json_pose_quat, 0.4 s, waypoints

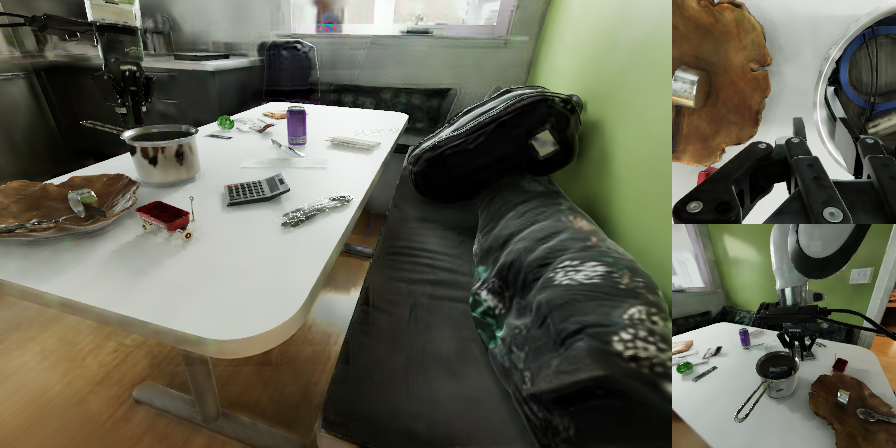R 525 279 159, -12 -4 -99, 90 41 -13, 28. Camera 266 -514 324, 66 56 -50, 65 -76 3
{"arm": {"position": [0.525, 0.279, 0.159], "rotation": [0.040, -0.539, -0.840, 0.051], "gripper": 0.028}}

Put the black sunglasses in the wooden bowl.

{"arm": {"position": [0.570, 0.311, 0.137], "rotation": [0.039, -0.504, -0.860, 0.069]}}
